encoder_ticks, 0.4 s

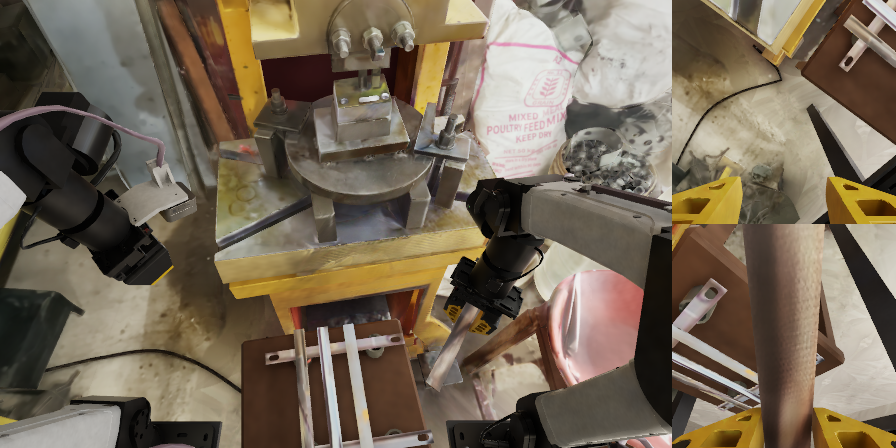R joints 7 87 49 -65 -13 40, 178 -212 751, -25 20 -95, -57 -82 -2, 21. L joints -2 71 72 -83 8 43, 213 244 896, 14 -14 -98, -71 -70 0, 39. Camera -59 -19 1347, 58 2 -81, 0 -100 -2
2130,3040,2611,1303,1900,2508,21,2025,2856,2863,1109,2143,2538,39

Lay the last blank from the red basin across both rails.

2354,2988,2517,1428,1880,2618,0,2025,2856,2863,1109,2143,2538,40
